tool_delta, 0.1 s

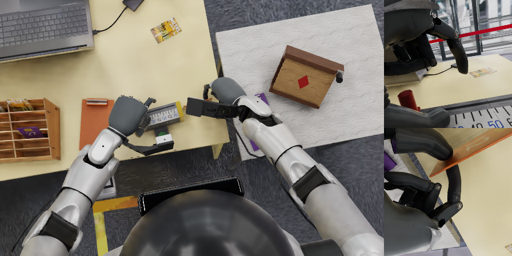R 40 1224 280, -49 86 -12, -25 -1 97, 0, tips 49 122 88, 41 127 115, 16 103 60, 2 115 66, -20 114 63. L -117 1163 243, 26 86 44, -36 51 -78, 46, tips 57 -102 112, 46 -161 112, 21 -111 51, 1 -118 56, -19 -119 55. Camera 1260, 0 99 16, 100 0 0

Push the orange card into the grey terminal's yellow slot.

R504501502500500500500t500500500i500500500r500500500 L499505503498500500504t500500500i500500500
